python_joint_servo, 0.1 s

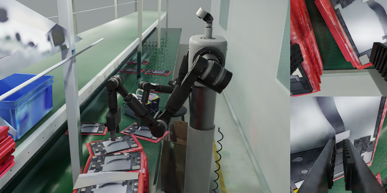R joints -75 85 57 -96 26 85 -121, 431 -58 38, 17 38 -91, 35 84 42, 9. L joints -117 -98 97 -109 4 138 -7, 480 426 207, -3 -1 -100, -1 -100 1, 80. Camera 125 1767 930, 13 -93 -34, -99 -14 0
right.servo_j([-1.304, 1.479, 1.001, -1.678, 0.453, 1.484, -2.119])
right.gripper.move(0.009)
left.servo_j([-2.038, -1.704, 1.696, -1.900, 0.068, 2.410, -0.115])
left.gripper.move(0.080)

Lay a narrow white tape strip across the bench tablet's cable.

right.servo_j([-1.316, 1.455, 1.005, -1.708, 0.467, 1.485, -2.119])
